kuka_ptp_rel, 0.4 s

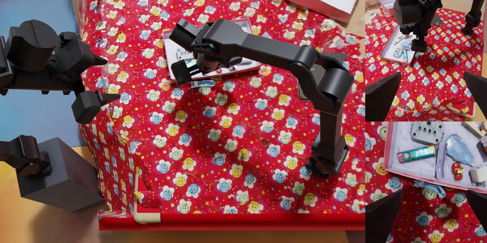R joints 7 112 94 -60 12 34, 254 -75 109, 28 6 -96, 37 -93 5, 86. L joints 2 62 81 -59 1 0, 110 140 327, 28 -70 -65, -93 -38 1, 86. Camera -217 -28 934, 35 2 -94, 0 -100 -2

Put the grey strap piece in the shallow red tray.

R: PTP_REL {A1 0.72, A2 -0.27, A3 -2.57, A4 2.32, A5 0.90, A6 4.70}
R: GRIP(86.0)
